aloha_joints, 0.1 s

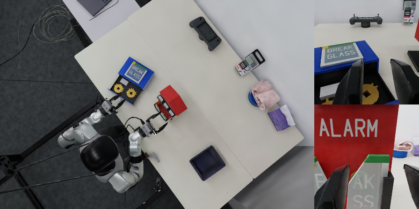R joints -25 -7 46 -21 7 22 -57, 326 -16 179, 99 -3 15, -3 -100 2, 55. L joints 34 18 4 -47 -18 3 4, 226 201 141, 100 1 -2, 1 -100 0, 27. Camera 229 -99 1504, 9 12 -99, 80 -60 0
[0.593, 0.307, 0.076, -0.822, -0.308, 0.055, 0.071, 0.33, -0.440, -0.119, 0.802, -0.375, 0.128, 0.382, -0.997, 0.67]

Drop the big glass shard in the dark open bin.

[0.593, 0.308, 0.076, -0.822, -0.308, 0.055, 0.071, 0.34, -0.457, -0.109, 0.776, -0.363, 0.158, 0.381, -0.976, 0.66]
